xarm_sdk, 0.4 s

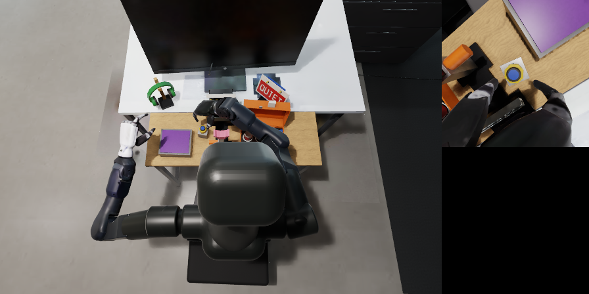R 440 119 106, -23 9 -97, 59 81 -6, 52, tips 17 84 173, 17 151 187, 0 92 117, -19 97 119, -36 103 117. L 388 323 245, 67 -69 -28, 58 25 77, 58, tips -5 84 166, -4 156 177, 10 97 113, 24 100 112, 41 104 109. Camera -16 19 1138, 31 1 -95, 0 -100 -1
right.set_servo_cartesian([440.2, 118.9, 106.5, -176.5, -13.7, 143.1])
right.set_gripper_position(455)
right.move_thumb(16.9, 84.5, 173.5)
right.move_index(17.3, 150.5, 187.4)
right.move_middle(0.0, 92.2, 116.8)
right.move_ring(-18.6, 97.0, 119.5)
right.move_little(-35.9, 102.9, 116.5)
left.set_servo_cartesian([387.6, 322.9, 244.8, 110.2, 34.6, 55.8])
left.set_gripper_position(514)
left.move_thumb(-5.0, 83.6, 165.9)
left.move_index(-4.1, 156.4, 176.7)
left.move_middle(9.7, 96.9, 112.6)
left.move_ring(24.4, 100.0, 112.0)
left.move_little(41.2, 103.7, 108.6)

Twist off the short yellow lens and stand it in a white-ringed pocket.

right.set_servo_cartesian([433.1, 118.7, 85.7, -176.3, -13.8, 143.1])
right.set_gripper_position(503)
right.move_thumb(16.8, 85.1, 173.3)
left.set_servo_cartesian([387.5, 322.8, 244.8, 110.0, 34.6, 55.7])
left.set_gripper_position(539)
left.move_thumb(-5.0, 83.8, 165.9)
left.move_index(-4.1, 155.9, 176.7)
left.move_little(41.2, 103.7, 108.5)
